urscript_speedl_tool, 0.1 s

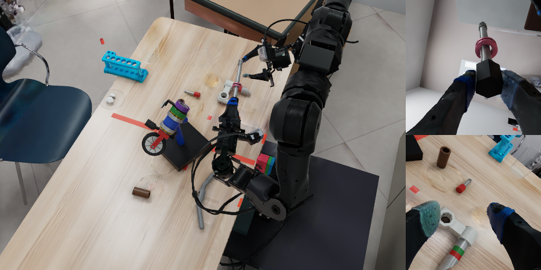R 133 1069 983, -93 37 -2, -18 -39 90, 43. L 87 980 773, 17 -28 94, 7 96 27, 21. Camera 1240, 0 83 56, 100 0 0

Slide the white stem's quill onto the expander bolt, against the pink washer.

speedl(in_tool([-0.143, 0.006, 0.052, -0.39, -0.61, 0.86]), a=5) # right
rq_move(134) # right
speedl(in_tool([0.000, 0.000, 0.000, 0.00, 0.00, 0.00]), a=5) # left
rq_move(255) # left
